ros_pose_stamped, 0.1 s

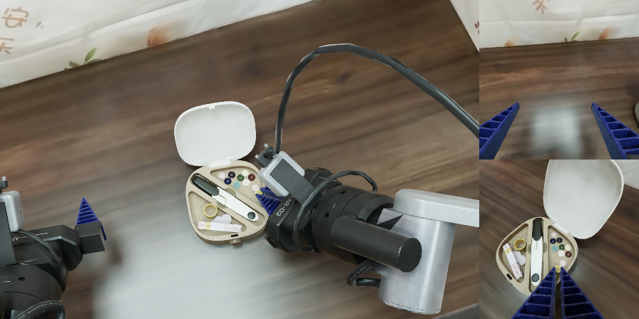R 387 -74 58, 61 43 -67, 58 -82 0, 9. L 439 218 115, 81 -13 -57, -14 -99 2, 103. Camera 153 38 881, 34 -11 -94, -31 -95 0
right_pose: {position: {x: 0.3868, y: -0.0739, z: 0.0578}, orientation: {x: -0.870, y: -0.277, z: -0.389, w: 0.121}}
right_gripper: {position: 0.0092}
left_pose: {position: {x: 0.4394, y: 0.2180, z: 0.1147}, orientation: {x: 0.883, y: -0.059, z: 0.463, w: 0.042}}
left_gripper: {position: 0.1034}

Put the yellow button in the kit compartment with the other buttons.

right_pose: {position: {x: 0.3863, y: -0.0720, z: 0.0575}, orientation: {x: -0.870, y: -0.274, z: -0.391, w: 0.122}}
right_gripper: {position: 0.0210}
